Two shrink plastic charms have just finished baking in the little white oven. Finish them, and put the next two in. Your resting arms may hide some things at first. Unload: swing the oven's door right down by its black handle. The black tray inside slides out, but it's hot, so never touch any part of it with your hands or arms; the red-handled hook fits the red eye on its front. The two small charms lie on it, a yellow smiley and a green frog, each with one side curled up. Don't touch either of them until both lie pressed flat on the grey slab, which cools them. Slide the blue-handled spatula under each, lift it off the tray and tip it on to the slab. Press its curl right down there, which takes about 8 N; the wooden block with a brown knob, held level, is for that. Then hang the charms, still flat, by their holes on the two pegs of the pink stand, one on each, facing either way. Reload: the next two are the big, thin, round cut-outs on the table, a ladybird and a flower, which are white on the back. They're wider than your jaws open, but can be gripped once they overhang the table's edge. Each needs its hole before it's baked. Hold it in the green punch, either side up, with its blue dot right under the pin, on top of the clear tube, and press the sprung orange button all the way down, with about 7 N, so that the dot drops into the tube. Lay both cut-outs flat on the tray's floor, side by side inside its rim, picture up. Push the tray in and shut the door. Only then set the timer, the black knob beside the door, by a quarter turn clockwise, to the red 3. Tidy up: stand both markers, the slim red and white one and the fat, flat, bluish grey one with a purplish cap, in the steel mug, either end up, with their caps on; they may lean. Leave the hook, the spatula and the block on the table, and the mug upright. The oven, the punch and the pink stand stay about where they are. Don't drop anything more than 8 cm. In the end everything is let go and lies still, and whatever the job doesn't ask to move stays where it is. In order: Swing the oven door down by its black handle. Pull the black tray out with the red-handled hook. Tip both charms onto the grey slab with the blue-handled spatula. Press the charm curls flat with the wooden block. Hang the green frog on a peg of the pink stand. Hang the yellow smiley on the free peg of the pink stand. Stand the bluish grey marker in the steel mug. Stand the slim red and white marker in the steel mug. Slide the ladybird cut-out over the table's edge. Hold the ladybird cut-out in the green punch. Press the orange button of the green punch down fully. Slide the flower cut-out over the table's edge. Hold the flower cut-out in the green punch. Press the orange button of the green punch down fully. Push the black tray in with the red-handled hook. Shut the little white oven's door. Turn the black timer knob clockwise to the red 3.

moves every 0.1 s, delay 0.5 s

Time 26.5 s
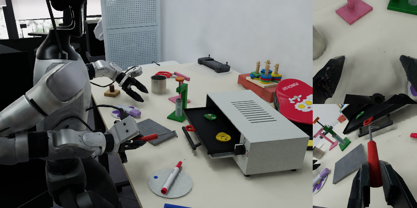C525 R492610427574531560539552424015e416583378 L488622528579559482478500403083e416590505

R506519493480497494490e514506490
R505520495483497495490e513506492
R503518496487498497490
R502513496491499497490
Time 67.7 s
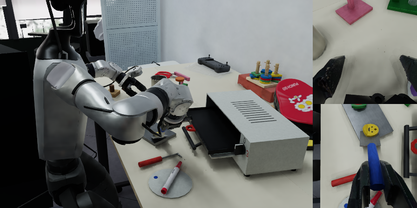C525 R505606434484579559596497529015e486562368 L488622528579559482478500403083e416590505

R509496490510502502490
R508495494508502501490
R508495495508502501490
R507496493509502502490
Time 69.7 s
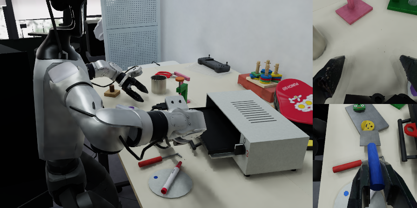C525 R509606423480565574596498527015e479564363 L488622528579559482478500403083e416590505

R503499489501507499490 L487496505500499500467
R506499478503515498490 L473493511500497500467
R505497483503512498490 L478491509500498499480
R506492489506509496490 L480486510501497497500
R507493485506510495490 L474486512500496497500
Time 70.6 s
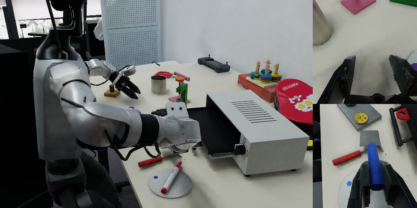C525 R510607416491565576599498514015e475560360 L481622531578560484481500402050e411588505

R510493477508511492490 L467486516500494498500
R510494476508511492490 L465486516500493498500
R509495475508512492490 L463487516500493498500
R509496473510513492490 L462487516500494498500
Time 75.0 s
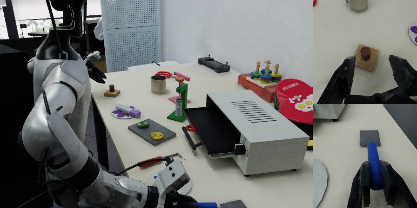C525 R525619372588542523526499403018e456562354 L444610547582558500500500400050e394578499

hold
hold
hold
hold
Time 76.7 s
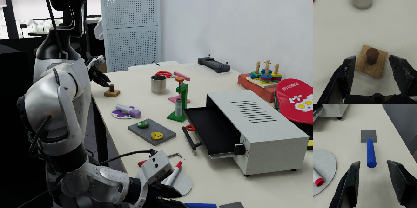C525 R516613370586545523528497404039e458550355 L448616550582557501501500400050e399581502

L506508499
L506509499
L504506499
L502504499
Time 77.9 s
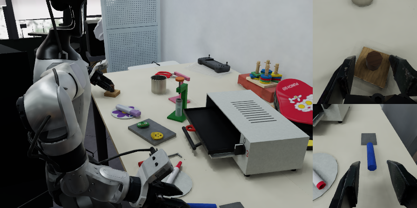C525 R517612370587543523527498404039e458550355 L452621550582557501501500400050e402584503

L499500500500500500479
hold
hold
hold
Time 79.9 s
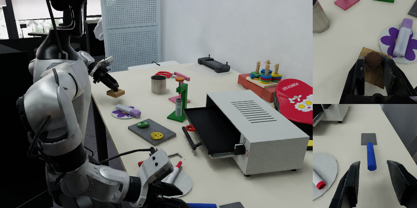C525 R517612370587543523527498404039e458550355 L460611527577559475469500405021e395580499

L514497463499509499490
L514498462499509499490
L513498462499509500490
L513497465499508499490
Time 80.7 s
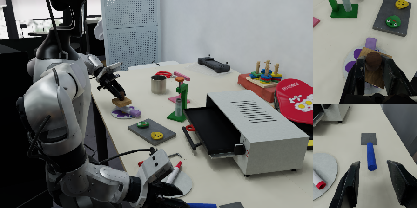C525 R517612370587543523527498404039e458550355 L469610502569558457447501415021e394580499

L505497484498502500490
L504498487499502500490
L504498489
L504498489499502499490
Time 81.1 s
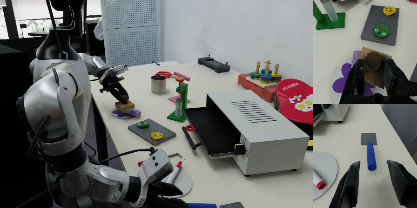C525 R517612370587543523527498404039e458550355 L472610492565559452440501420021e396580500

L503498489
L503498489499502500490
L502498492
L501498495
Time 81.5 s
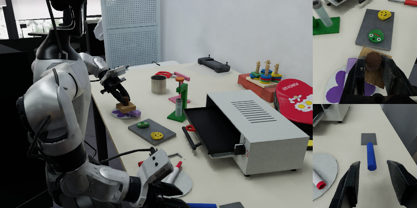C525 R517612370587543523527498404039e458550355 L473609488564558450438501421021e397580501

L501499497
L501499497
L501499497
L500499498
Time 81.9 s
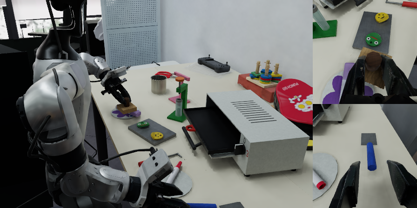C525 R517612370587543523527498404039e458550355 L474609485564558449437501422021e398581502

L500499498
hold
hold
hold
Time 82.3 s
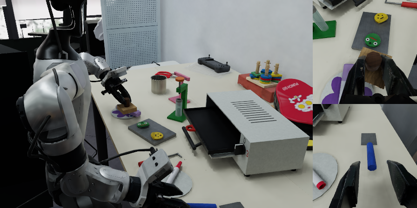C525 R517612370587543523527498404039e458550355 L475609485563558449437501422021e399581502

hold
L510500488
L520500477500499499490
L516502478
L513507477499498503490
L517507474499497503490
L514505478499498503490
L512508476499498504490e529510504
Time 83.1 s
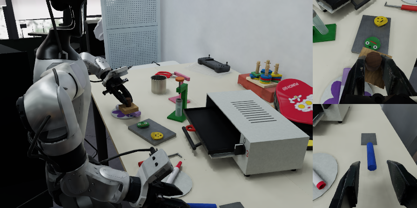C525 R517612370587543523527498404039e458550355 L477607482564557449437502422021e401582503

L517508474500498504490e536513500
L513506477
L512509477500499504490
L517509477500497503490
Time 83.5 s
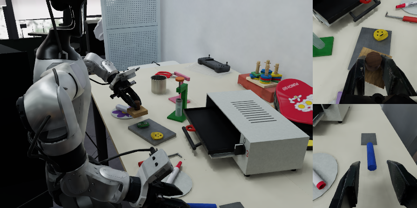C525 R517612370587543523527498404039e458550355 L485607474566556450439502421021e411587505

L515505479
L514508481502498504490
L519506477502497503490e535506486
L516504479e528501491
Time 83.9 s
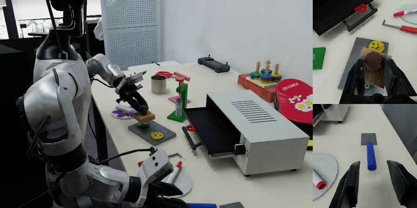C525 R517612370587543523527498404039e458550355 L491607465566556451440501420021e423592505

L505516491501500504490
L502520496500500503490
L503519499
L504515500
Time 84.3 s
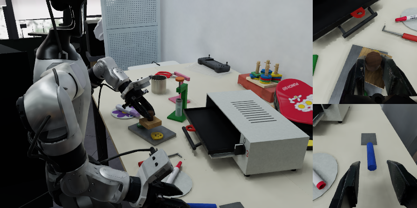C525 R517612370587543523527498404039e458550355 L498608457568556452442500418021e433596500

L500512501501500501490
L497514502503500503490
L493517504504500506490
L490521505505500508490
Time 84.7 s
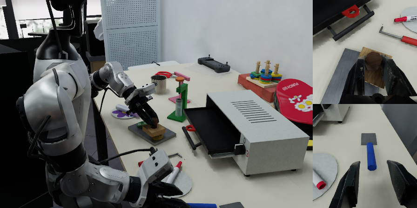C525 R517612370587543523527498404039e458550355 L500613453565559453443497418021e438597499

L492517505504500507490
L492516505504500506490
L492516504504500505490
L491516504504500503490
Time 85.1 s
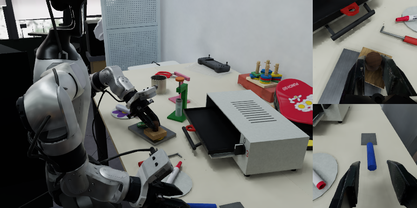C525 R517612370587543523527498404039e458550355 L500615452566558452443497418021e437597499

L492515505504500502490
L492515506504500502490
L495510505504500502490
L498505505503500501490
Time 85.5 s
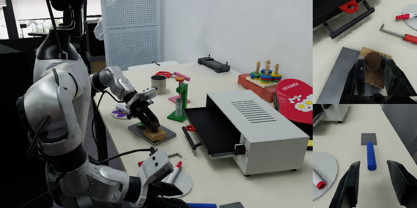C525 R517612370587543523527498404039e458550355 L500616452566558452443497418021e436597499

L500500503503500500490
L502496503502500499490
L502486503502500501490
L502475501
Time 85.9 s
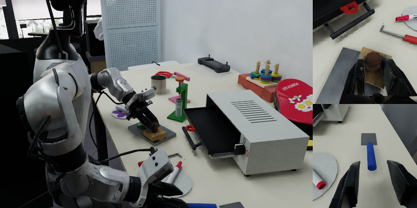C525 R517612370587543523527498404039e458550355 L500616452568556452443498418021e434597500

L493478512
L484491526
L484496530e468480525
L487492527499501497490e466477521
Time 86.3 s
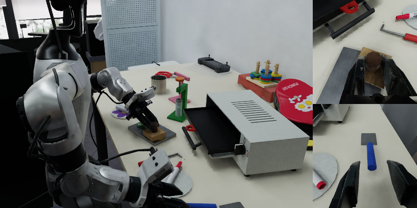C525 R517612370587543523527498404039e458550355 L500615453567557453443500418021e434597500

L487491529499501497490
L488492527499500496490
L498499518499500494490
L503507508499500494490
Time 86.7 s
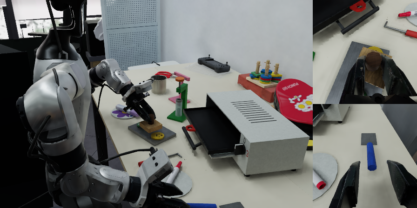C525 R517612370587543523527498404039e458550355 L496612460566560454443499418021e432594503

L506512504500500495490
L503513502
L500512503501500500490
L496513504501499503490
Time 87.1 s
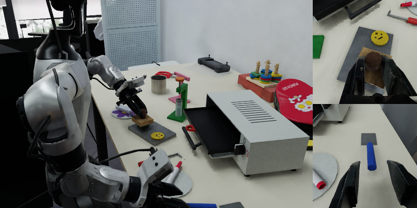C525 R517612370587543523527498404039e458550355 L489612469565560453443497418021e420586508

L493517505502499507490
L491520506503498509490
L491519506503498508490
L491516505502499507490
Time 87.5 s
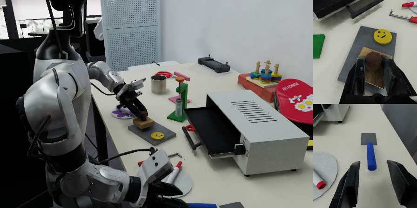C525 R517612370587543523527498404039e458550355 L490615470567556451443498418021e416587507

L491516505504499508490
L492515504505499508490
L491516504506499509490
L491516505506499509490
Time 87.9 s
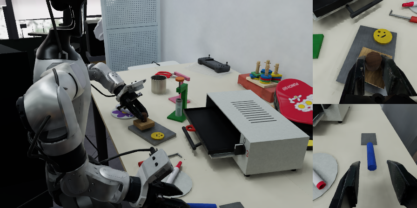C525 R517612370587543523527498404039e458550355 L491616469567555451442497418021e416587507

L494510505504499506490
L496505504503499504490
L499501504502499501490
L502496503501499499490e500494504
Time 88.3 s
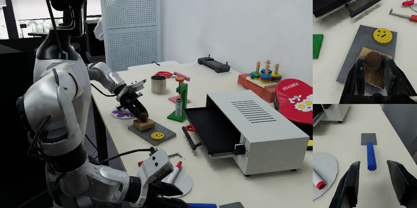C525 R517612370587543523527498404039e458550355 L491616469567557451442498418021e417587507

L502485503e501491506
L501474502498500498490
L494470505498502498490
L488473512499503498490
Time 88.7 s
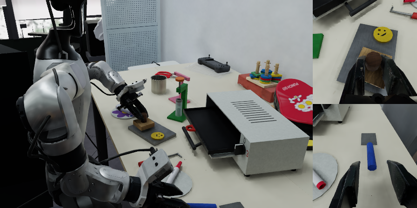C525 R517612370587543523527498404039e458550355 L491616469566559453442499419021e418587508

L482484517500504499490
L482491518500504497490
L486496519501503496490
L493495518503502495490
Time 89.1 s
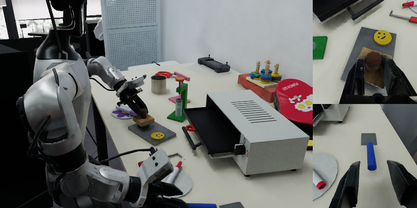C525 R517612370587543523527498404039e458550355 L490612470566559453442499418021e419585509

L495496516503502495490
L494497514503502496490
L495498513502501497490e490490497
L496498511502501498490e493491499
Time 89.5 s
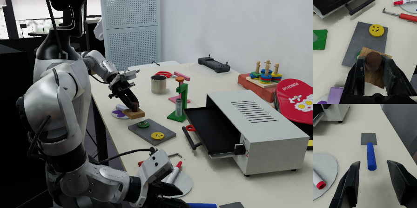C525 R517612370587543523527498404039e458550355 L482608474562559449439494421021e410577510

L497499510
L497499509
L496500510
L496500509
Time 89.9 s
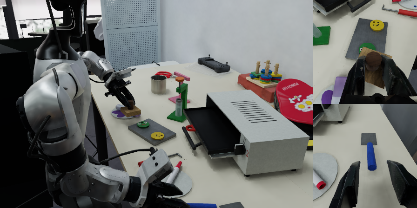C525 R517612370587543523527498404039e458550355 L478608479562558447437497422021e403575508

L498500507
L500500505
L501500504
L501500504
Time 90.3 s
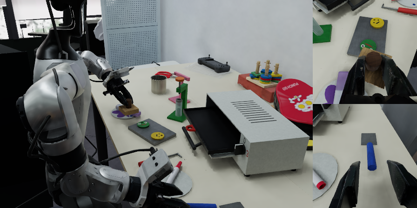C525 R517612370587543523527498404039e458550355 L477608481562557446436497423021e401573507

L501500504
L501500504
L500500503
hold
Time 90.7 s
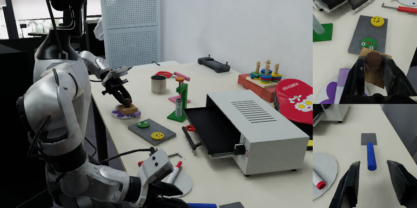C525 R517612370587543523527498404039e458550355 L475608482562557446436498423021e400572506

hold
hold
hold
L510502489
L520503477
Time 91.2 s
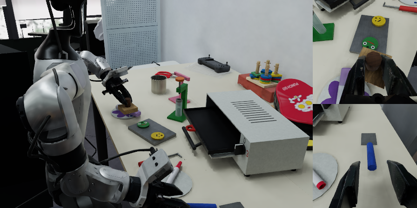C525 R517612370587543523527498404039e458550355 L476608483563557447437499423021e400572506

L520506471
L516510468498500504490
L517512467498500505490
L515511469499500504490
L514513469499500505490
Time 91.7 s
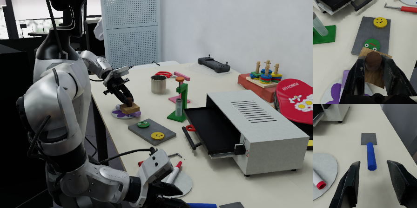C525 R517612370587543523527498404039e458550355 L477608483564557448437501423021e401573507

L516513469500500505490
L516510471500501504490
L516513472501501505490
L518512472501500504490
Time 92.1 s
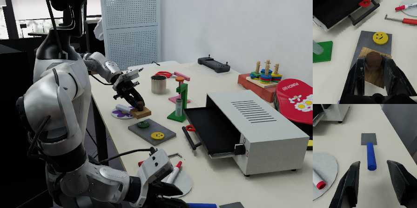C525 R517612370587543523527498404039e458550355 L488607472566555448437503423021e415579510

L519509473501500503490
L509515485502500503490
L501518494502501502490
L500515499
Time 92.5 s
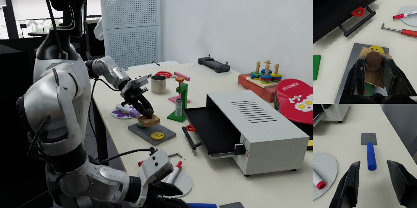C525 R517612370587543523527498404039e458550355 L495608462565555448437501423021e427587509

L501509499
L499507499501501501490
L496509500502501503490
L493512501503501505490
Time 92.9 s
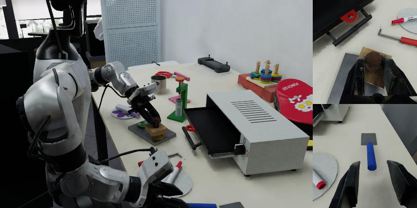C525 R517612370587543523527498404039e458550355 L501612453563557447437498422021e438593503

L491516501503501506490
L488519502504501508490
L487522503504501509490
L487520503504501508490
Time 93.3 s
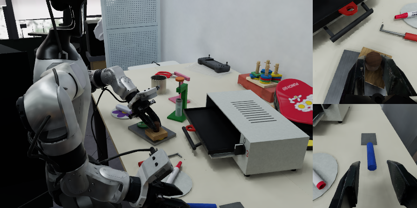C525 R517612370587543523527498404039e458550355 L501616453564557448437499422021e437593503

L488520503504501507490
L488520503504501506490
L487520503505501505490
L487519504505501505490
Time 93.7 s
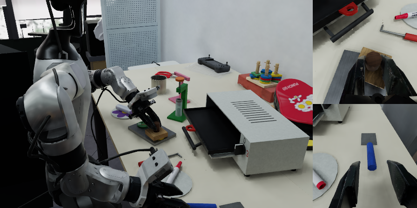C525 R517612370587543523527498404039e458550355 L501616453564557448438499422021e437593503

L487520504505501505490
L490513503504501504490
L494506502503501503490
L498500501503501502490
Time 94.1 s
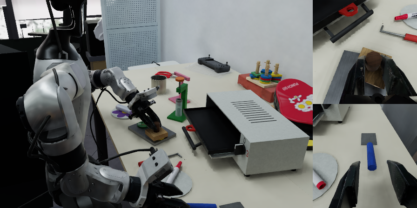C525 R517612370587543523527498404039e458550355 L501616453565556448438499422021e436593503

L500495499502501501490
L500485499501501502490
L500475499500501504490
L495465502500502503490
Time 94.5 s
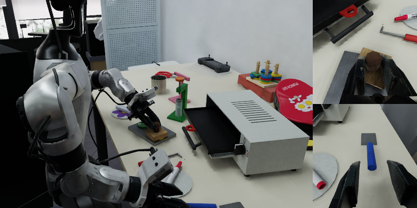C525 R517612370587543523527498404039e458550355 L501616453567554448438501422021e434594503

L489465508
L480477518
L475489524e466481521
L476495523e459480519
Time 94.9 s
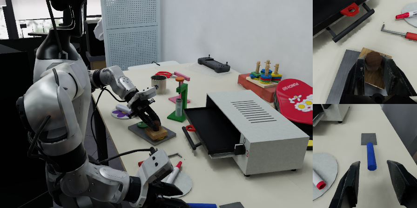C525 R517612370587543523527498404039e458550355 L501614454565557449438501422021e436593503

L478495520499503497490
L480497522499502495490
L483498523500501495490
L486495522501502494490
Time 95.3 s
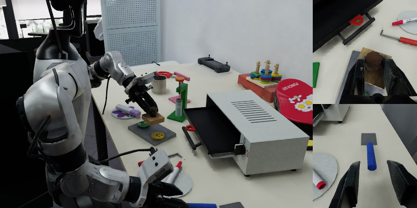C525 R517612370587543523527498404039e458550355 L497605459563560450438500421021e437589506

L487495522501502494490
L487498522502502496490
L492497519502501496490
L494496516502501496490
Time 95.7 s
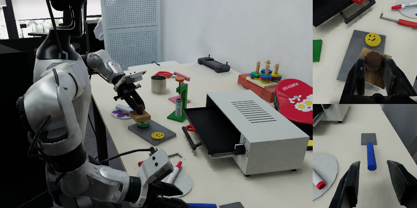C525 R517612370587543523527498404039e458550355 L487608468561561449438496422021e419582510

L494497513501501497490
L494497511e490490498
L496497509e493491499
L497498507
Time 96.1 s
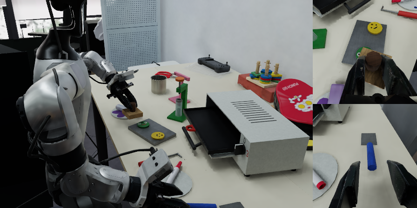C525 R517612370587543523527498404039e458550355 L480609476562559448437496422021e407577509

L497498506
L496500507
L496499507
L498499505
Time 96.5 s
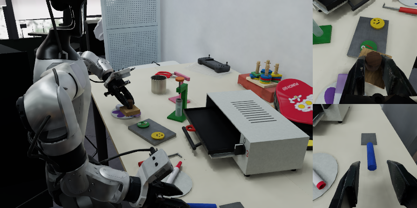C525 R517612370587543523527498404039e458550355 L478608480562558448437498423021e402575507

L499499502
hold
hold
hold
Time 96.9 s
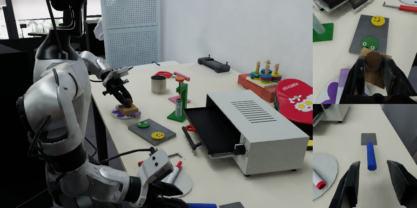C525 R517612370587543523527498404039e458550355 L476608482563558447436499423021e400573506

L495501512500498500490
L491502525500495500490
L489501537501492499490
L489499540501492499490
